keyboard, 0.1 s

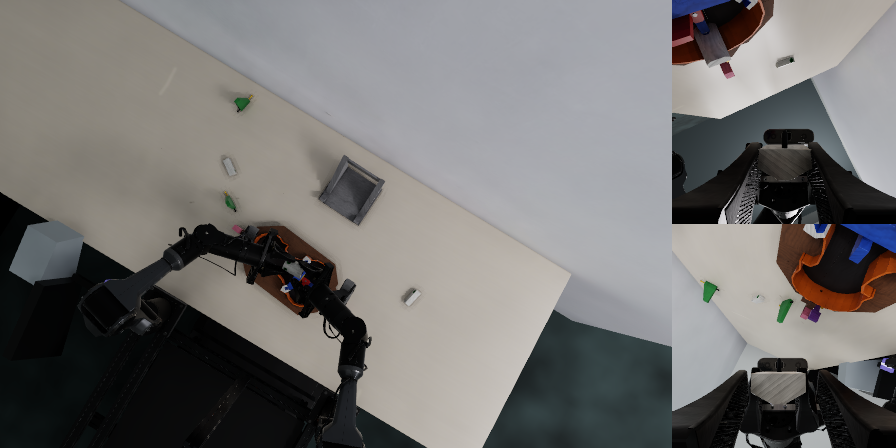R -100 1113 -37, -63 49 60, -43 41 -80, 50. L -135 1116 -12, 87 41 -28, 45 -42 79, 35. Camera 1314, -1 100 8, 100 1 0

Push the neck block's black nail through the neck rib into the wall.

R> x40 L> s1 x35
